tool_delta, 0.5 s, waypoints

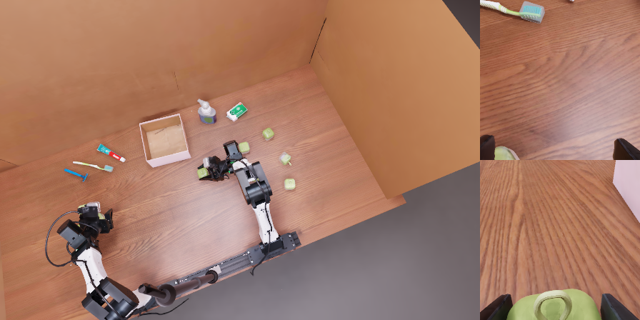R -171 1393 373, -93 31 -19, -19 3 98, 48. L -550 1292 185, -2 67 74, 100 -1 3, 65. Camera 1429, 0 95 30, 100 0 0

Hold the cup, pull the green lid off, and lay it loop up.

R497500500500499501524 L500500500500500500501
